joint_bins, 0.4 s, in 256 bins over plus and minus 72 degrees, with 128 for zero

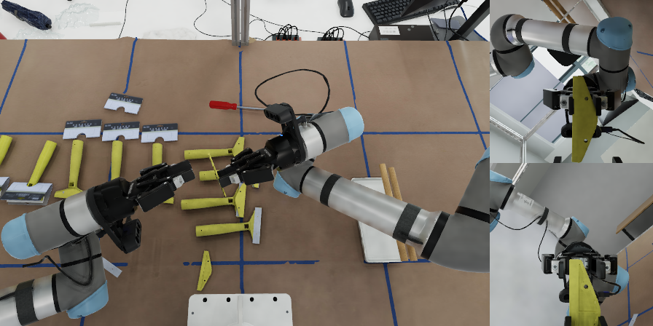R joints 35 -35 45 53 134 78, 361 37 256, -41 91 0, 64 29 -71, 28. L joints -20 -106 -94 -203 -80 122, 366 106 289, 40 -91 0, 65 29 -70, 48. Camera 188 6 779, 36 -2 -93, -2 -100 2

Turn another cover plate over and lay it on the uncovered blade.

128 128 128 128 128 128 1 127 124 131 130 127 128 141
